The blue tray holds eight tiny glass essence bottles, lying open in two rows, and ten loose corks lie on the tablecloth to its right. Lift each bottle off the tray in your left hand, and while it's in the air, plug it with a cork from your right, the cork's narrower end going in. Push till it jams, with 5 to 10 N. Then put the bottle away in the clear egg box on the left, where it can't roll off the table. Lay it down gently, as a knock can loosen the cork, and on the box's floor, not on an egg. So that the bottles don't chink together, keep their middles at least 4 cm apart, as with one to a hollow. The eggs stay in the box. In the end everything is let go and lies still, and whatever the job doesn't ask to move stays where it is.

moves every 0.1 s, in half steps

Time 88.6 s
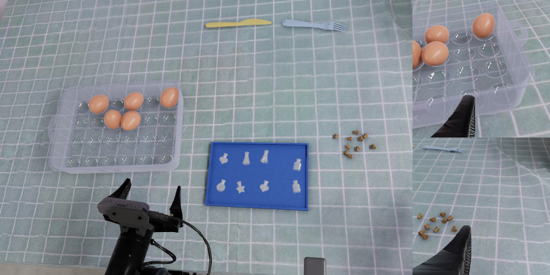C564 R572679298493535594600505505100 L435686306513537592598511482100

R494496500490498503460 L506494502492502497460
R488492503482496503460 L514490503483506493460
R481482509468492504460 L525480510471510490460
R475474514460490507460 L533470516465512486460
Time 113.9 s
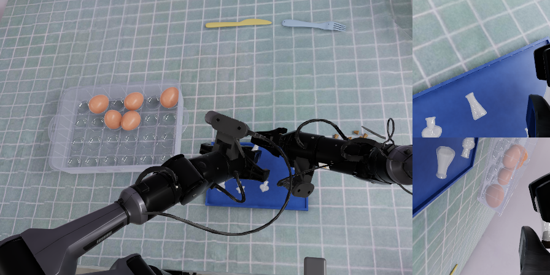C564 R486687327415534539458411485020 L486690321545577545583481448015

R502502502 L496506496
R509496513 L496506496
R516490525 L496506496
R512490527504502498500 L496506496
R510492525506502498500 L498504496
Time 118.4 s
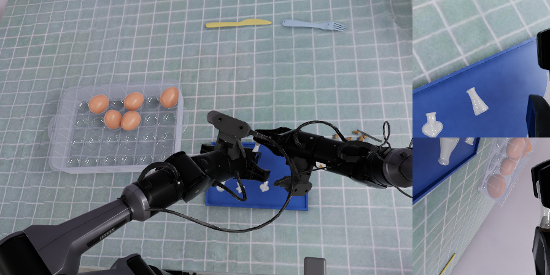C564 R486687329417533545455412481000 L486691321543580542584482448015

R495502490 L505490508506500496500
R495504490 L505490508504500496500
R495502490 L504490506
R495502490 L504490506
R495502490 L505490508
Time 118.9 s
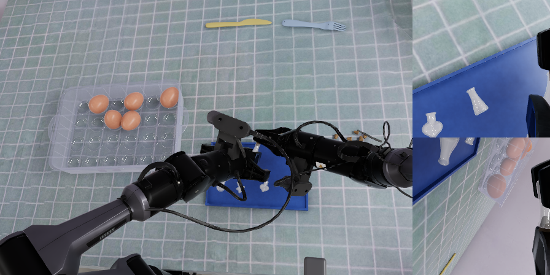C564 R486687329417533545455412481000 L486691321543580542584482448015

R495502490 L505490508
R495502492 L505490508506500496500
R498498500 L500494500
R501494510 L498498494
R521486513 L468498498506498504500
R539478515500500498500 L438498504507496512500
R554474520 L418502508505494516500
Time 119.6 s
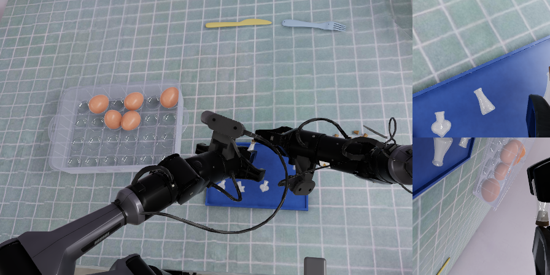C564 R487685327414533540457412479000 L482689323543577547585483449015

R566488523499512488513 L402510507502494522500
R573494535501524482513 L397524495494494528500
R578494549502532478508 L395534485488494531500
R568494549501530484500 L416536478486496525500
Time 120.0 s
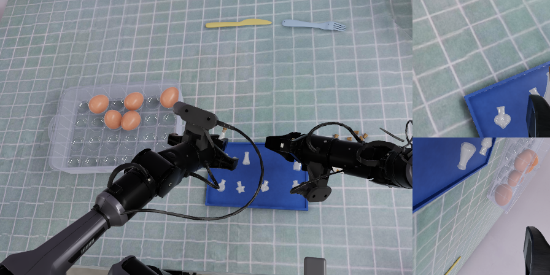C564 R493686324419542540448417480013 L468687328533578553588494453015

R566496552501532482500 L418536478482496523500
R566498554501532480500 L412536478480494523500
R570502553498534478500 L404532481478492526500
R559498548499530484500 L426526479481494519500
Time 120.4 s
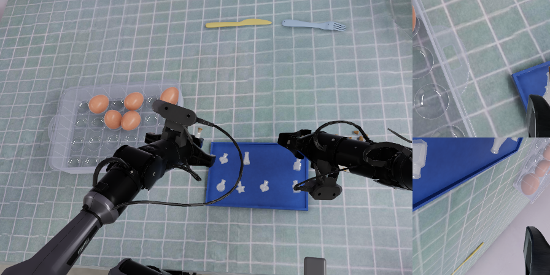C564 R500689327428551547437424486013 L455689330522583551591502458015

R559500546497530484500 L429522481479494517500
R559500544497530482500 L423522481477494518500
R563502544494532478500 L413524482475492518500
R555498542497528482500 L434526477475496514500
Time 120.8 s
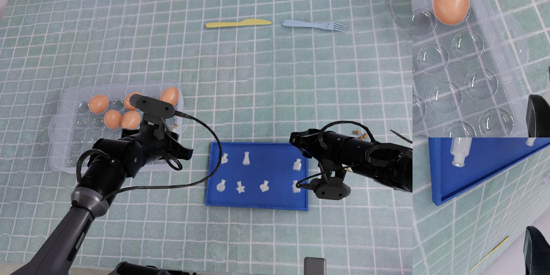C564 R506692328439561550427432494013 L442688333512586550593508464015

R553494542497528484500 L436530476473496510500
R553490544495528484500 L432532479469496510500
R557490546493530482500 L423532481467494510500
R549488543495528488500 L442530476470496506500
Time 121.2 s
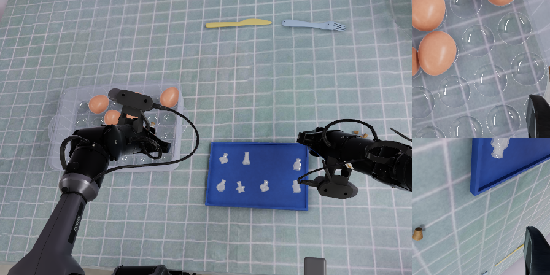C564 R512695329451570552420441503013 L429688336504590544594511468015

R549490541493528488500 L444528474470498502500
R551490541491528487500 L440528476470500500500
R555492540489530485500 L432528481468500498500
R549490537491526489500 L452528477470502498500
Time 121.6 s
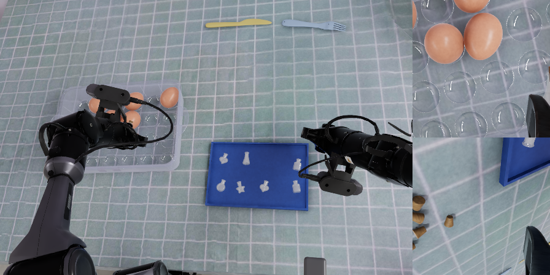C564 R517697330462577551415449513013 L416688338500593537595512470015

R549492535489526489500 L454526477472502494500
R551496535487526487500 L448526478471504492500
R555500534483528485500 L438524480471504492500
R550500531485526489500 L460524477475506490500
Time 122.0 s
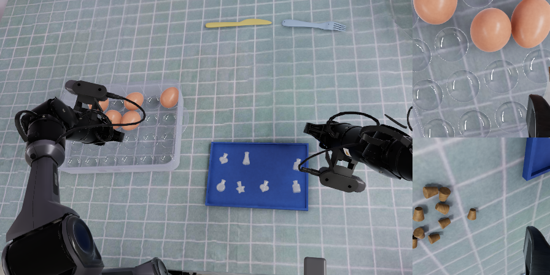C564 R521698331472583548412458521013 L403689340499595531595510471015

R554500530483528489500 L462524479477508488500
R558502532481530487500 L457526481477510486500
R560502532477532488500 L451524485479510485500
R566506529471534486500 L453538483477512486500
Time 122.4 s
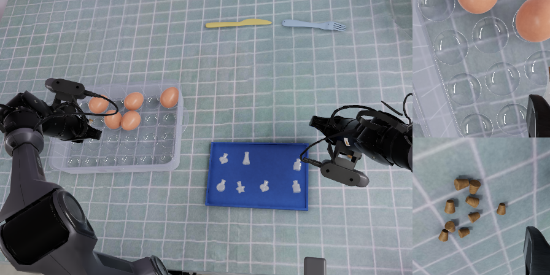C564 R526701333483590541411468533013 L390690342501596526594508468015

R570510527467536486500 L457552485477514486500
R558504522475530492500 L483548481479512485500
R558504520471530492500 L500558478479508487500
R560506522467532492500 L508566475479506489500
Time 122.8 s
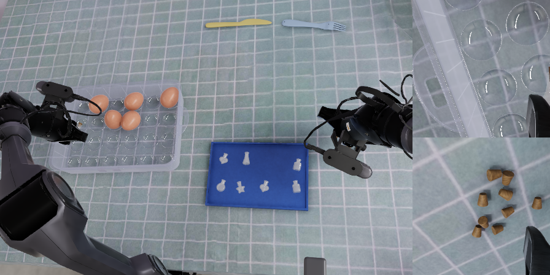C564 R533704335495596529414481547013 L382696343503598521593505465015

R552502520474528496500 L516556477481506489500
R555502516470528498500 L518556477481506491500
R553502514468528498500 L522556474481506493500
R547500515472526500500 L522550472483504493500
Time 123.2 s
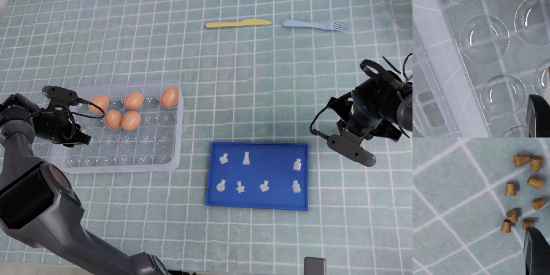C564 R539707336501599514418493557013 L381703344503598518593504464015

R543502511474524502500 L526546470483504493500
R539500513478522504500 L530542470483504493500
R537500513480522503500 L532538470485504491500
R533498514482520503500 L532536470485504491500
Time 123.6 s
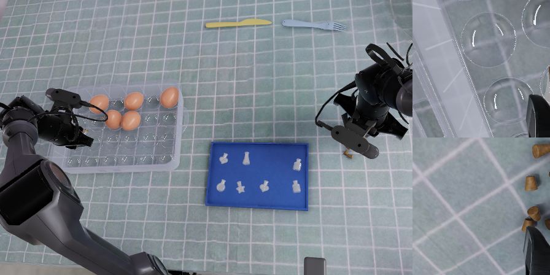C564 R542710336503600503422501563013 L380706344502598518593505464015

R527494512488518505500 L532532470485504491500
R523494510492514505500 L532530470485504489500
R519496511494512504500 L534530468485504489500
R519500511496512504500 L534530468485504489500
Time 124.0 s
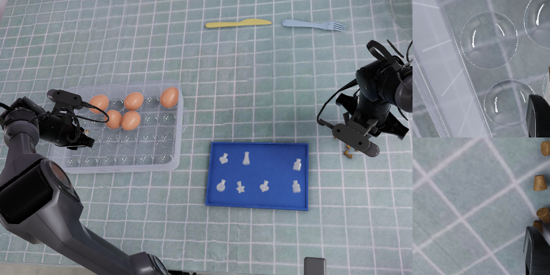C564 R543712336504600499423504564013 L380707344502598518593505464015

R519498513496512506500 L532530468485504489500
R517494515498512506500 L532526470485504489500
R517490515498512506500 L532524470485504489500
R517488515500512506500 L532524470485504489500
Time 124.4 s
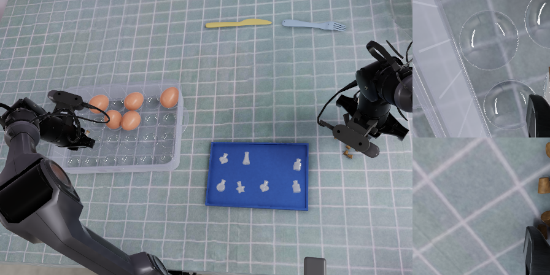C564 R543713336504600498423504564013 L380708344502598517593504464015

R517488515500512506500 L532522470485504491500
R517488515500512506500 L532522470485504491500
R511488513500510504500 L528518472487504491500
R505490508500506502500 L519512481491502493500
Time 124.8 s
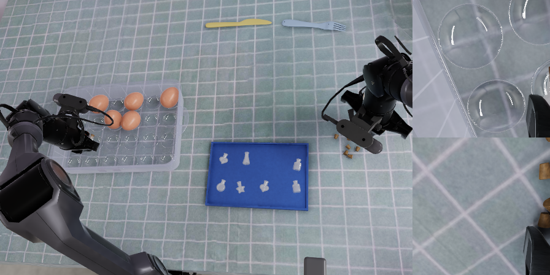C564 R545712338502600498426502568013 L383710342505599514593501463015

R502492504 L511506487494502496500
R502496498 L508502493
R502496498 L504500498
hold
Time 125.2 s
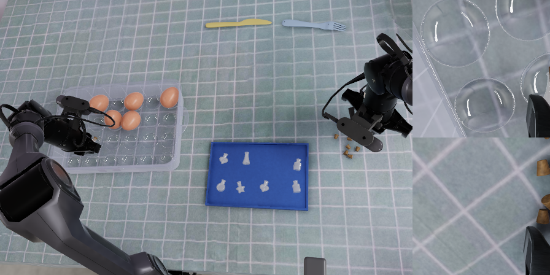C564 R546712337502600497427503568013 L384710341506599512592499462015

hold
hold
hold
R498502502 L500500500500500500514
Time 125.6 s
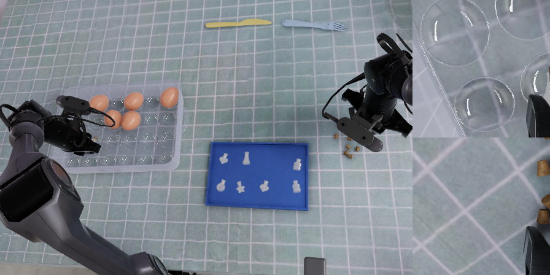C564 R546712337502600497427503568013 L384710340506599511592499462017

R494506500500504502500 L500500500500500500509
R496514500 L500498500
R496520500 L500496500
R498522502 L500472500504500498500
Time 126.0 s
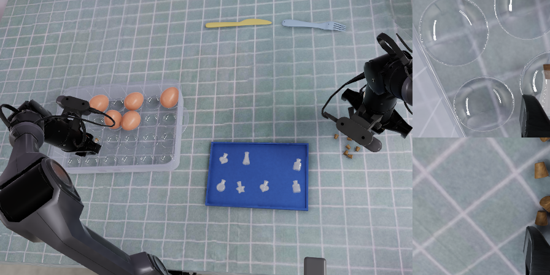C564 R545712337501600497428503569013 L384710340507599511592498462024

R498524500 L498448502508498495500
R500520498 L504422502514498495500
R500518496 L510404503518496495500
R500516496 L514410505518496495500
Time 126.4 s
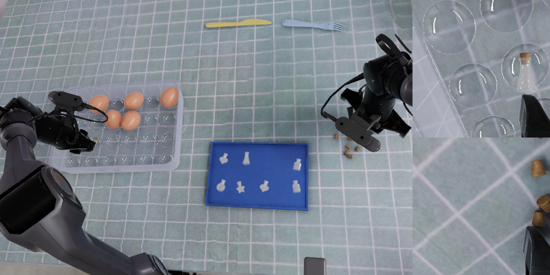C564 R545713338501600498428502569013 L386701339509599515593497462024

R502516496 L538432497510492495505
R502516494 L559452490504490496505
R500516494 L577464483500486496500
R500512496 L555478486498490496500
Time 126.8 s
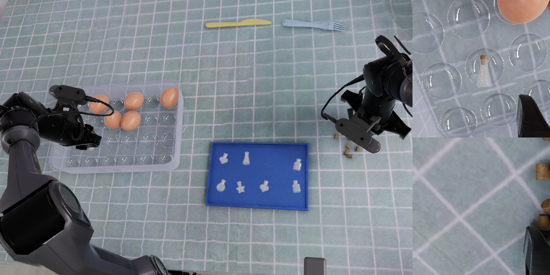C564 R545714338501600497428502569013 L395693338511598517594495467028

R500508498 L555488482496490498500
L563494478496492500500
L578496474494490500500
L555494484498492502500
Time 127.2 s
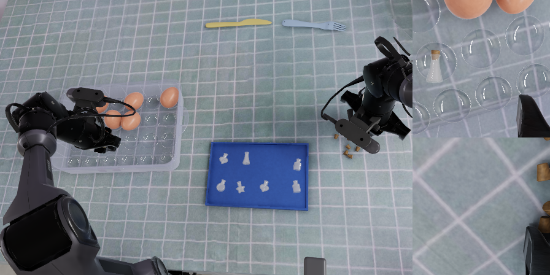C564 R545715338501600498428502569013 L406693333511599512595493470028

L555494484498494504500
L563494482
L575494479500496504500
L555494488
